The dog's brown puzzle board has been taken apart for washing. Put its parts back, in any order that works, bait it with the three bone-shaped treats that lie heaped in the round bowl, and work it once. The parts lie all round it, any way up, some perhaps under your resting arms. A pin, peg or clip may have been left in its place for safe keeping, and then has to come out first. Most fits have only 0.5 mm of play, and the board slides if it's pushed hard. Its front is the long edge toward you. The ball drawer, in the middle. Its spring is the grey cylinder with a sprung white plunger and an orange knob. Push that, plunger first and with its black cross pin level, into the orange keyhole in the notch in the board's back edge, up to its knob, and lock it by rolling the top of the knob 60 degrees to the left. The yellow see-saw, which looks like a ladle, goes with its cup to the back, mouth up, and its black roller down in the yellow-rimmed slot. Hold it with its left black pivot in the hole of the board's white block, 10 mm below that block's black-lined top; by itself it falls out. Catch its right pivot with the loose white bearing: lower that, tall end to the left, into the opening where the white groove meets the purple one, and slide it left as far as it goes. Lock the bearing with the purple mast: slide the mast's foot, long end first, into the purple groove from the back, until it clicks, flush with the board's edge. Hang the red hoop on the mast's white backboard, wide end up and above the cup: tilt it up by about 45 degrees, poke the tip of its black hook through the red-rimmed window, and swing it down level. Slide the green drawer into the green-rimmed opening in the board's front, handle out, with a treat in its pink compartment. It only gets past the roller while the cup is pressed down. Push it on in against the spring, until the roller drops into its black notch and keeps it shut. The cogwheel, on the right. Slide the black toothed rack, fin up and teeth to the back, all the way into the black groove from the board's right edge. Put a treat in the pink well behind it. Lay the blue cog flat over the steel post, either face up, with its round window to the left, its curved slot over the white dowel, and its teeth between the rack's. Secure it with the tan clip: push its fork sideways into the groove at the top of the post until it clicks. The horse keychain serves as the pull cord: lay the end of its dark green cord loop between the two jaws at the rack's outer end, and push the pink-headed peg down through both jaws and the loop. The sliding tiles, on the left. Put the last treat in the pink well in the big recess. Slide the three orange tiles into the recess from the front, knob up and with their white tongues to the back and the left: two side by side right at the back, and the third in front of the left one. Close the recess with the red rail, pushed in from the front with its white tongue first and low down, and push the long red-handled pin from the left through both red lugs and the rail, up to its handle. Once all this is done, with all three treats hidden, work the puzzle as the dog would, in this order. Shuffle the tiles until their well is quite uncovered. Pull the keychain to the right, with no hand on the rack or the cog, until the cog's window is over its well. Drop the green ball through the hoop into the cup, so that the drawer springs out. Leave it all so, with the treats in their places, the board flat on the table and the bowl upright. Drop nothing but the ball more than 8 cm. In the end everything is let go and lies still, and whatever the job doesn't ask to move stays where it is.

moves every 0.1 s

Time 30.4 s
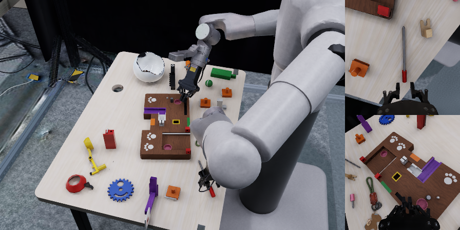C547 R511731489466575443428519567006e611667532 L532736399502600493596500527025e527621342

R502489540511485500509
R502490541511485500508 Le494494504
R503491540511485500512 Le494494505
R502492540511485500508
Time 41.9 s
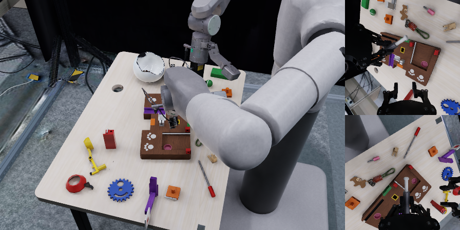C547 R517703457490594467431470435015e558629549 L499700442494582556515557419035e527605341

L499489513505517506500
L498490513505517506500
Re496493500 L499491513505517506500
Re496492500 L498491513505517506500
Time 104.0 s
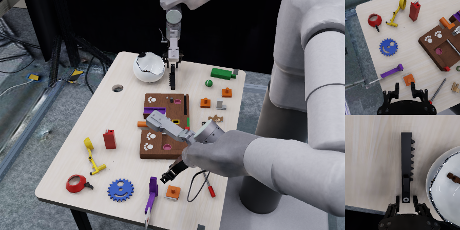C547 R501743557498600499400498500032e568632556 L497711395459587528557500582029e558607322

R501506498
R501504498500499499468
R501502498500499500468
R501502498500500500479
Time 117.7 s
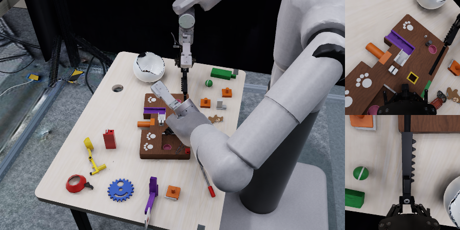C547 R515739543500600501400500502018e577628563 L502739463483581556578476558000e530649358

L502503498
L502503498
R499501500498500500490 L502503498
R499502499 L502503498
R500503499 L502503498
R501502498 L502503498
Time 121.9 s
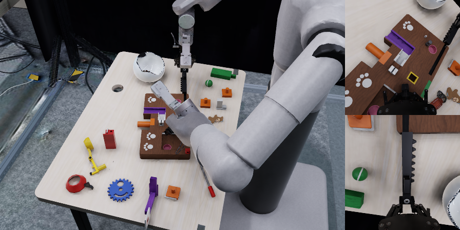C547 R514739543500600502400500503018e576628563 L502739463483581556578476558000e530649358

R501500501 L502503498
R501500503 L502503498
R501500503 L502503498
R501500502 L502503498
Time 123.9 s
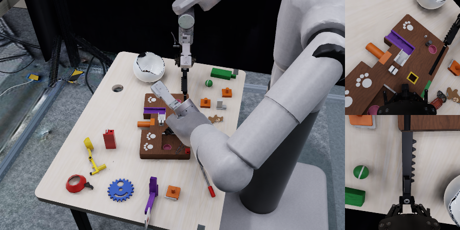C547 R515738543501600503400501503018e576628563 L502739463483581556578476558000e530649358

R499499495 L502503498
R498500498 L502503498
R498500499 L502503498
R499500499 L502503498
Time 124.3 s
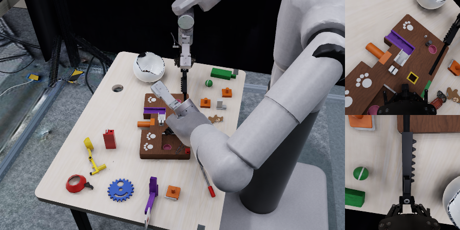C547 R514738543501600503400501502018e576628562 L502739463483581556578476558000e530649358

R500500499 L502503498
R501500499 L502503498
R502500499 L502503498
R501500499 L502503498
R500500499499499500490 L502503498
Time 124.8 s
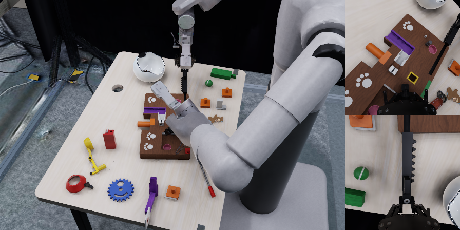C547 R514738543501600503400501502018e576628563 L502739463483581556578476558000e530649358

R499500499 L502503498
R498500499 L502503498
R499500499 L502503498
R500500498 L502503498
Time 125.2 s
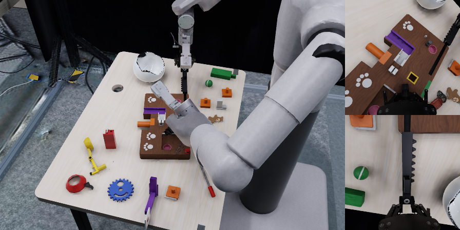C547 R514738543501600503400501502018e576628562 L502739463483581556578476558000e530649358

R501500498 L502503498
R502500498 L502503498
R501500498499500500490 L502503498
R499500498 L502503498
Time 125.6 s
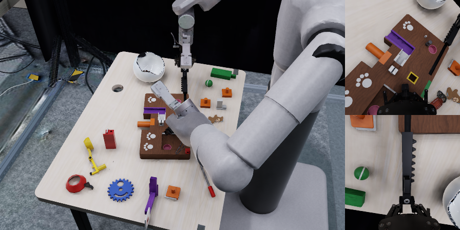C547 R514738543501600502400501502018e576628563 L502739463483581556578476558000e530649358

R499501498 L502503498
R500502497499500500490 L502503498
R500502496 L502503498
R500502496498500500490 L502503498
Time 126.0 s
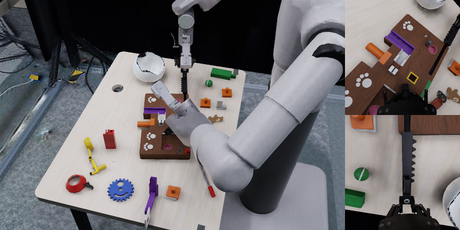C547 R514738542501600502400501502018e576628563 L502739463483581556578476558000e530649358

R500502497 L502503498
R500501498 L502503498
R500501498 L502503498
R500501498 L502503498
L502503498
L502503498
L502503498
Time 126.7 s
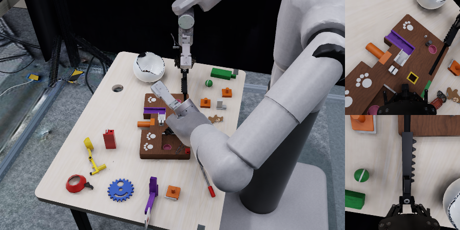C547 R514739542501600500400501502018e576628562 L502739463483581556578476558000e530649358

L502503498
L502503498
L502503498
L502503498
L502503498
L502503498
R500500494500500500508 L502503498
R500500489 L502503498
R500500490 L502503498
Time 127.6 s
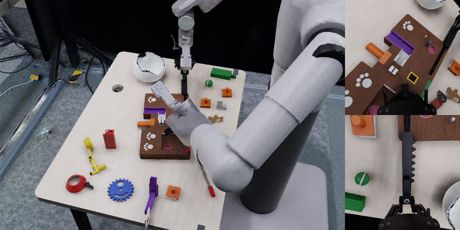C547 R514739539501600500400501502018e576629562 L502739463483581556578476558000e530649358

R500500491 L502503498
R500500492 L502503498
R500500491 L502503498
R500500494 L502503498
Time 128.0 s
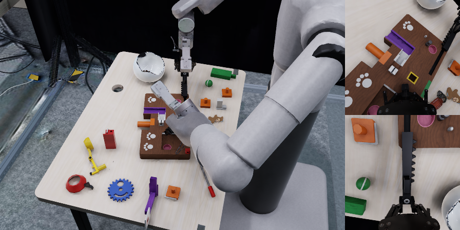C547 R514739536501600500400501502018e575629561 L502739463483581556578476558000e530649358

R500499495 L502503498
R500499494 L502503498
R500500495 L502503498
R500500495 L502503498
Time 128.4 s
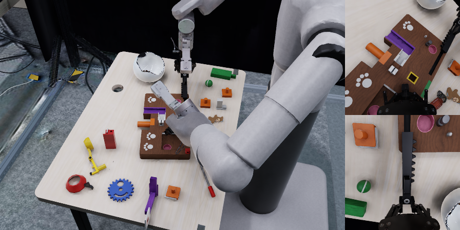C547 R514739534501600500400501502018e574630561 L502739463483581556578476558000e530649358

R500500495 L502503498
R500500496 L502503498
L502503498
L502503498
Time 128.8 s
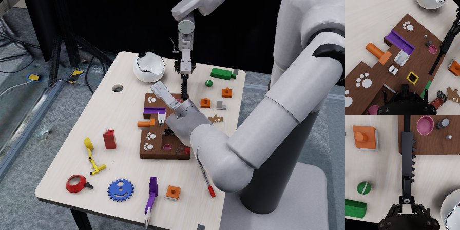C547 R514739533501600500400501502018e574630561 L502739463483581556578476558000e530649358

L502503498
L502503498
L502503498
L502503498
L502503498
L502503498
L502503498
L502503498
L502503498
L502503498
R500499493 L502503498
R500499487 L502503498
R499500482 L502503498
R499500482501499500500 L502503498
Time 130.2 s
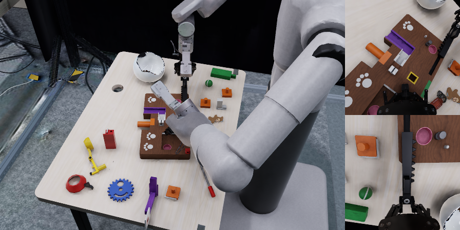C547 R514739529501600501400501502018e573631560 L502739463483581556578476558000e530649358

R500500481 L502503498
R500500481 L502503498
R500500482 L502503498
R500500482 L502503498
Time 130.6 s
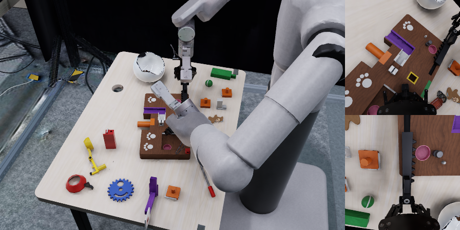C547 R514739522501600501400501502018e571632558 L502739463483581556578476558000e530649358

R500501489 L502503498
R500501491 L502503498
R500501491 L502503498
R500500489 L502503498
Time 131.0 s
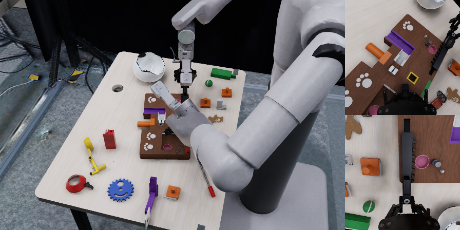C547 R514739518501600501400501502018e569633556 L502739463483581556578476558000e530649358

R500500492 L502503498
R500500495 L502503498
R500501495 L502503498
R500500494 L502503498
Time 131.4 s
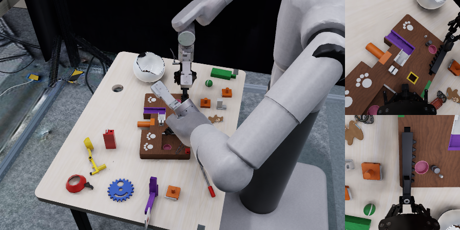C547 R514739515501600501400501502018e568634555 L502739463483581556578476558000e530649358

R500500494 L502503498
R500500497 L502503498
R500501497 L502503498
R500501496 L502503498
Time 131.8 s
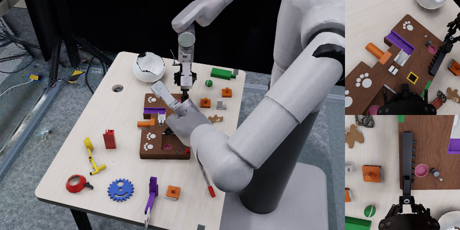C547 R514739513501600501400501502018e568634555 L502739463483581556578476558000e530649358

R500500496 L502503498
L502503498
L502503498
L502503498
L502503498
L502503498
L502503498
L502503498
L502503498
L502503498
L502503498
L502503498
L502503498
L502503498
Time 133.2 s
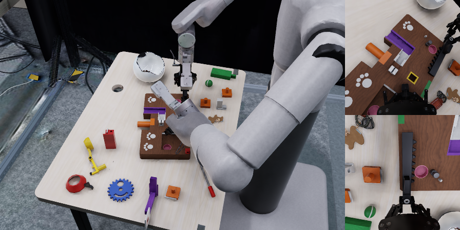C547 R514739513501600502400501502018e568634554 L502739463483581556578476558000e530649358

R500500499501500500514 L502503498
R500500499501500500514 L502503498
R500501503501501500510 L502503498
R499501507 L502503498
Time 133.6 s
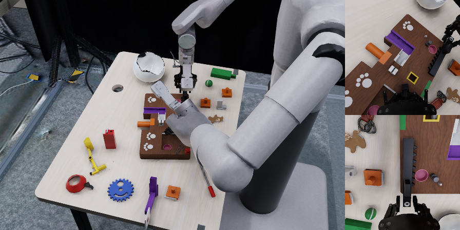C547 R514739511501600501400501501030e567634554 L502739463483581556578476558000e530649358

R499501507 L502503498
R499501507 L502503498
R500500506 L502503498
R500500506 L502503498
R500500505 L502503498
R500500506 L502503498
R500500506 L502503498
R499500504 L502503498
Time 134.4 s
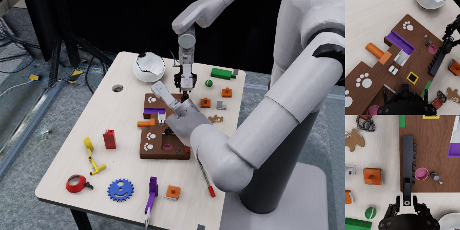C547 R514739512501600502400501502030e567634554 L502739463483581556578476558000e530649358

R499500503 L502503498
R499500503 L502503498
R499500503 L502503498
R499500503 L502503498
R500500502 L502503498
L502503498
L502503498
L502503498
R500485501 L502503498
R500471501 L502503498
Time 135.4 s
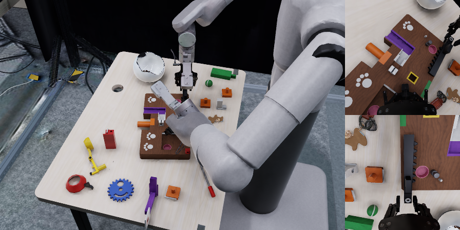C547 R515735512502600502400502502030e568633555 L502739463483581556578476558000e530649358

R494469502499507503500 L502503498
R490474504498514504500 L502503498
R491483504497517504500 L502503498
R492489504497518504500 L502503498
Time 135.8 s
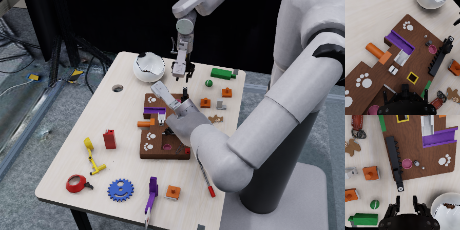C547 R510726514496600500402496521030e571631558 L502739463483581556578476558000e530649358

R495494504497518503500 L502503498
R495494504497518503500 L502503498
R495494503496518503500 L502503498
R496495503496518503500 L502503498
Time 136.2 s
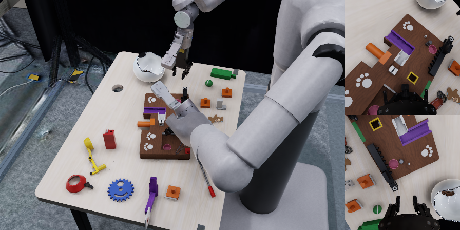C547 R507722516490599497411492546030e575634559 L502739463483581556578476558000e530649358

R496496504497518503500 L502503498
R496496503497518503500 L502503498
R496496502496518503500 L502503498
R496496501496518503500 L502503498
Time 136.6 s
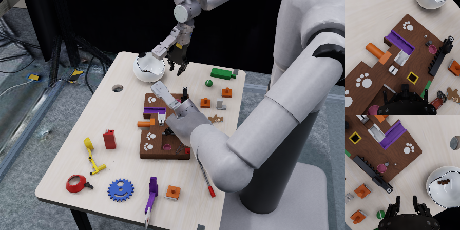C547 R504720517484599496427491567030e580638559 L502739463483581556578476558000e530649358

R496497500496518503495 L502503498
R492494507499519503495e494481509 L502503498
R489491511499520504500e499490505 L502503498
R490492509498520504500 L502503498
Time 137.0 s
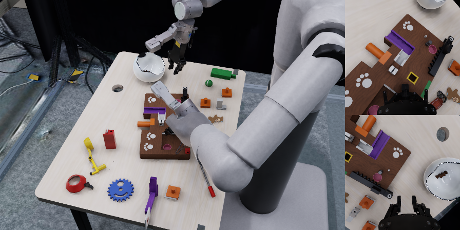C547 R501718519479598498447491585026e579635560 L502739463483581556578476558000e530649358

R491494507498518504500 L502503498
R495498503497517503500 L502503498
R496499500496517503500 L502503498
R496499499496518503500e505509496 L502503498
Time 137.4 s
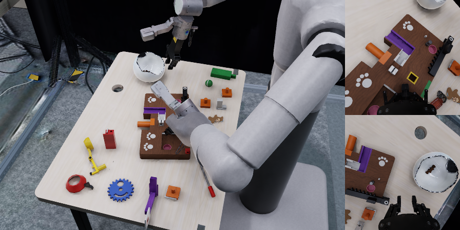C547 R498715522473596501472491596026e583641559 L502739463483581556578476558000e530649358

R495500499496518503500e501502499 L502503498
R493498503498517504500 L502503498
R492497504498518504500 L502503498
R494499501496518503500 L502503498
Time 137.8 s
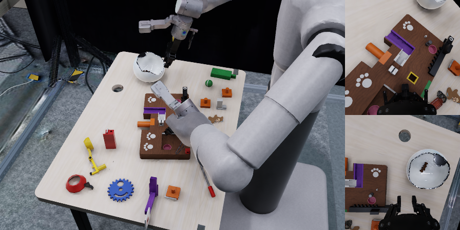C547 R494714523468595505498494600026e583642558 L502739463483581556578476558000e530649358

R497500498497510502500e498498501 L502503498
R497500500498509502500e497496502 L502503498
R496498503499510502500 L502503498
R495498503499511502500 L502503498
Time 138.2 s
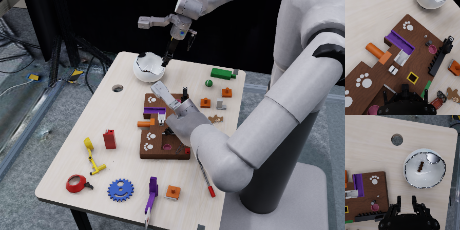C547 R493714524466594508513496599026e583642558 L502739463483581556578476558000e530649358

R497500499498506501500 L502503498
R499501499498506501500 L502503498
R498500501498509501500 L502503498
R497500500498510501500 L502503498
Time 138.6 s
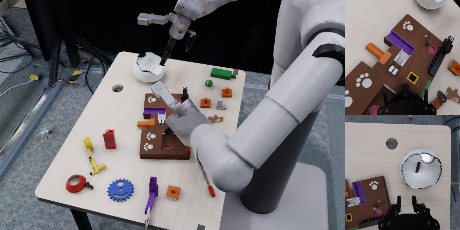C547 R491713525465593510524498597026e583643557 L502739463483581556578476558000e530649358

R497501499498508502500 L502503498
R499502498499504501500e498498501 L502503498
R501502498e498496502 L502503498
L502503498
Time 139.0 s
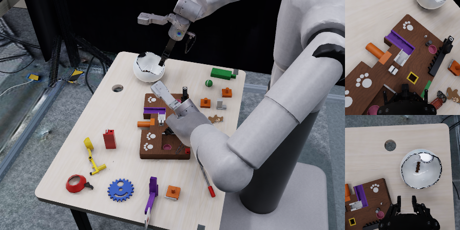C547 R491713525464593511529500596026e582643557 L502739463483581556578476558000e530649358

L502503498
L502503498
L502503498
L502503498
L502503498
L502503498
L502503498
L502503498
L502503498
L502503498
R501503512 L502503498
R501505522 L502503498
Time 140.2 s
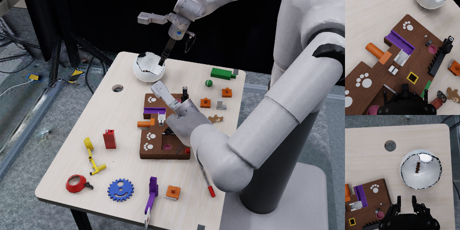C547 R491714527464593510529501596026e583642557 L502739463483581556578476558000e530649358

R502506527 L502503498
R501503516 L502503498
R502503512 L502503498
R501503512 L502503498
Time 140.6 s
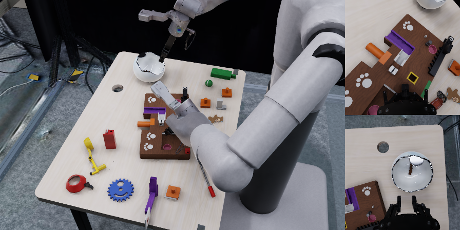C547 R491715533464593511529500596026e585641559 L502739463483581556578476558000e530649358

R501504514 L502503498
R501503511 L502503498
R501502509 L502503498
R501502507 L502503498
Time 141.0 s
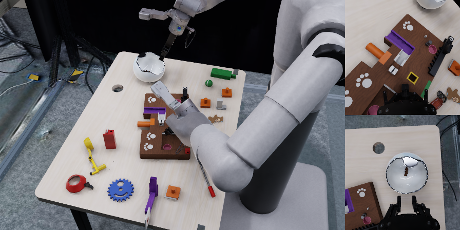C547 R491716537464593511529500596026e586640560 L502739463483581556578476558000e530649358

R501502507 L502503498
R501502506 L502503498
R502502507 L502503498
R501502506 L502503498
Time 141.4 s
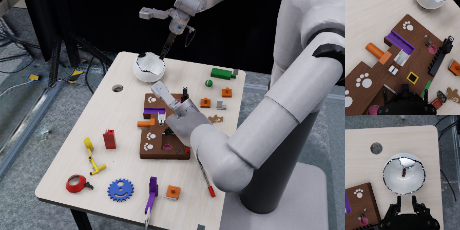C547 R491716539464593511529500596026e586639561 L502739463483581556578476558000e530649358

R501502504 L502503498
L502503498
L502503498
L502503498
L502503498
L502503498
L502503498
L502503498
L502503498
L502503498
L502503498
L502503498
L502503498
R485499499499502499500 L502503498
R470499499499505498500 L502503498
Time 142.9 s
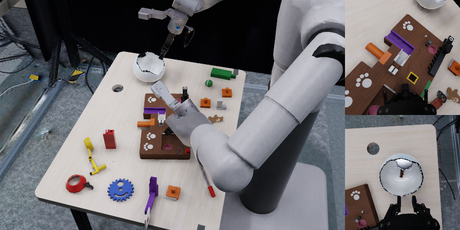C547 R489718541466593512532499595026e584640559 L502739463483581556578476558000e530649358

R459496495499506499500 L502503498
R465508495499504499500 L502503498
R472521498499503499500 L502503498
R486518499 L502503498
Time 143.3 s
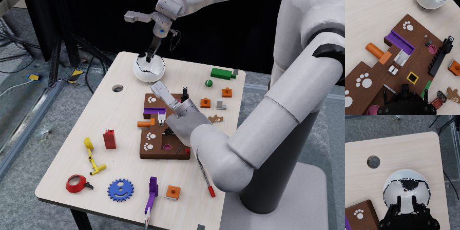C547 R477722541469594513537499593026e573642552 L502739463483581556578476558000e530649358

R493520499 L502503498
R494525502 L502503498
R498520501 L502503498
R499518500e498508491 L502503498
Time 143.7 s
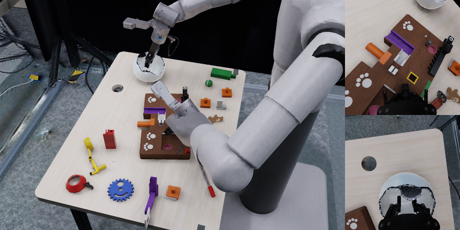C547 R476730542469594513538499593026e570644549 L502739463483581556578476558000e530649358

R497519500e497508490 L502503498
R500522499 L502503498
R499515499 L502503498
R499511499 L502503498
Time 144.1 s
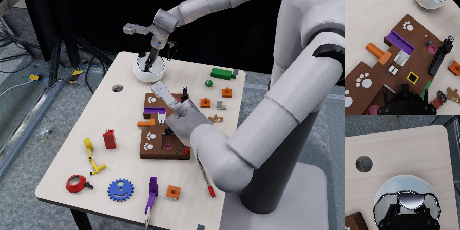C547 R475737543469594513538500593026e568646545 L502739463483581556578476558000e530649358

R498509499 L502503498
R498508499 L502503498
R497506499 L502503498
R497505499 L502503498
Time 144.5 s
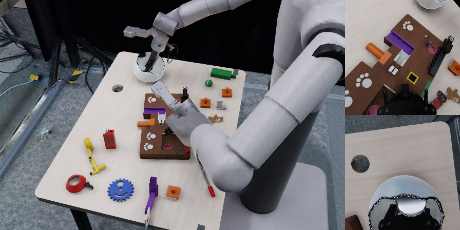C547 R475740544469594513538500593026e567647544 L502739463483581556578476558000e530649358

R497504498 L502503498
R498502498 L502503498
R497502498 L502503498
R497503499 L502503498
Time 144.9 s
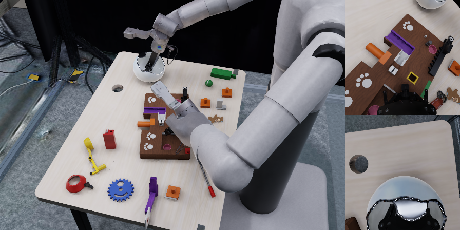C547 R475742544469594513538500593026e567647543 L502739463483581556578476558000e530649358

R497502498 L502503498
R497500498500500501492 L502503498
R497499498500500501492 L502503498
R498499498500499500485 L502503498
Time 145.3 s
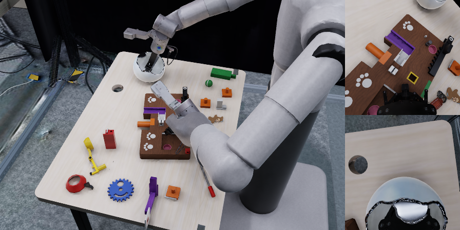C547 R475743544469594513538500593020e566647543 L502739463483581556578476558000e530649358

R499499498500499500487 L502503498
R498499498500500501490 L502503498
R498499498500500501492 L502503498
R499500499500500500495 L502503498
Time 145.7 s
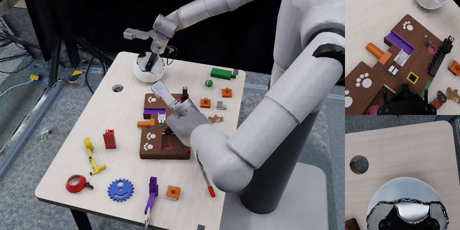C547 R475742544469594513538500593011e566647543 L502739463483581556578476558000e530649358

R500499499500500500495 L502503498
L502503498
R499499498 L502503498
L502503498
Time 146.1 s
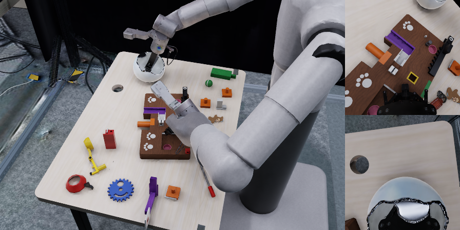C547 R474742544468594513537500593011e567647543 L502739463483581556578476558000e530649358

L502503498
L502503498
L502503498
L502503498
L502503498
L502503498
L502503498
L502503498
L502503498
L502503498
R501490498 L502498498
R502480496 L502493498
R502468495 L500479494499500501500
R503463495 L497466490499499502500
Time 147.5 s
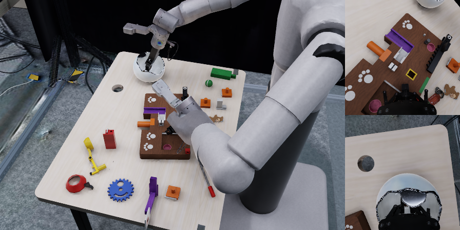C547 R476733542469594513538500593011e569646546 L503734461483583554578478559000e531647355

R502465495 L496467481499497502500
R502471496 L496474473499496502500
R503474496 L496479468498496502500
R501484498 L498487480498497501500
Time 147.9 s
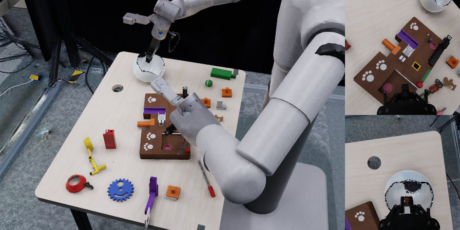C547 R476723540469594513538500593011e572644550 L502725450479584551575481563000e534640346

R506489490500498500490e508505501 L498487480498497501500e511492485
R513489482500497500490e512507502 L498484474498497501500e514488480
R516488475499496500490 L496482467498495502500
R511493486 L498488480499497502500
